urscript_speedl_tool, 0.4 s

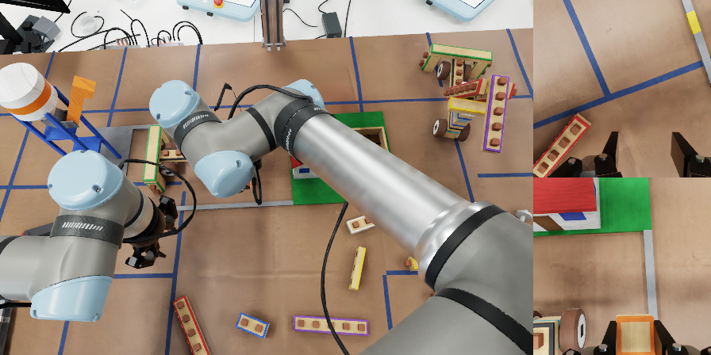R -93 733 322, 23 97 0, 0 0 -100, 31. L -240 679 165, 0 100 0, 36 0 93, 47. Camera 828, -5 91 41, 100 5 0

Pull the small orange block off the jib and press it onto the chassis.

speedl(in_tool([-0.032, -0.045, -0.012, 0.00, 0.00, 0.00]), a=5) # right
rq_move(254) # right
speedl(in_tool([0.000, 0.000, 0.000, 0.00, 0.00, 0.00]), a=5) # left
rq_move(119) # left
